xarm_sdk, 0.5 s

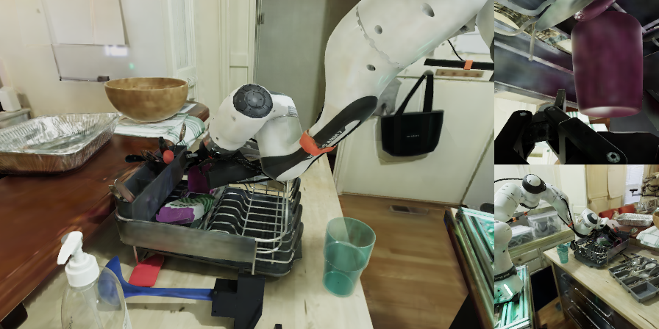R 783 45 127, 62 -40 -68, 54 84 0, 74. Camera 385 621 465, 37 -82 -44, -91 -42 3
arm.set_servo_cartesian([782.8, 45.2, 127.2, 179.9, 47.4, 147.0])
arm.set_gripper_position(744)

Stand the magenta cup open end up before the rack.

arm.set_servo_cartesian([787.0, 47.5, 125.2, 180.2, 46.8, 148.2])
arm.set_gripper_position(339)
